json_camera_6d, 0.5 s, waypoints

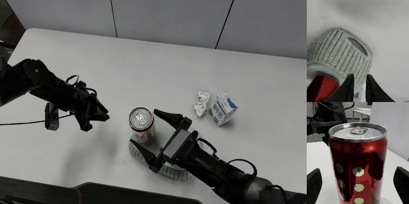R -15 62 551, -80 -49 35, 59 -75 29, 84. L -136 34 626, 54 39 75, -28 -76 59, 13. Camera 710, 0 -48 -87
{"right": {"position": [-0.015, 0.062, 0.551], "rotation": [-0.123, -0.435, -0.892, 0.591, -0.754, 0.286], "gripper": 0.084}, "left": {"position": [-0.136, 0.034, 0.626], "rotation": [-0.796, 0.526, 0.300, -0.279, -0.758, 0.590], "gripper": 0.013}}

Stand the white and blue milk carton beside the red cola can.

{"right": {"position": [0.048, 0.090, 0.530], "rotation": [-0.144, -0.470, -0.871, 0.667, -0.697, 0.265], "gripper": 0.084}, "left": {"position": [-0.136, 0.034, 0.626], "rotation": [-0.796, 0.527, 0.299, -0.280, -0.757, 0.590], "gripper": 0.012}}
